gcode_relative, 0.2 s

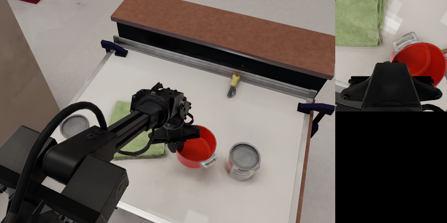R 265 -31 85, 3 -7 -100, 45 -89 8, 4. Camera -4 -113 607, 54 20 -82, 35 -94 0

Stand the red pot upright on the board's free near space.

G91 G1 X-14.3 Y-10.1 Z-0.2 A-0.1 B-0.3 C0.3 S0.0
